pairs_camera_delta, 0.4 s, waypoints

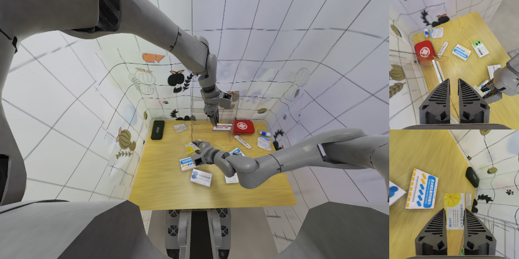R 4 112 715, -40 -6 91, -30 -93 -19, 57. L 130 -38 657, 27 59 76, -40 79 -47, 26. Base. Head 0 53. Camera 745, 0 -60 -80

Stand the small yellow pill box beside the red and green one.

R: position x=+19 y=-13 z=-13 rotation rx=+8.2 ry=-1.6 rz=+3.5 grip=-3 | L: position x=-20 y=+14 z=-12 rotation rx=-1.1 ry=+7.8 rz=+11.3 grip=+40 | base forward=+0 left=+0 turn_left=+0.0 | head pan=+0.0 tilt=-0.1
